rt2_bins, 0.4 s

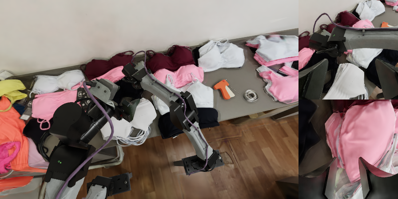R 479 -92 82, 52 -48 -71, -3 -84 55, 39. L 282 58 382, 68 -73 -11, -73 -68 1, 86. Camera 51 31 802, 42 -10 -90, -22 -97 0

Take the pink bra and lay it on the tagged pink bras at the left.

0 128 126 118 129 127 127 142 128 128 128 128 128 128 0
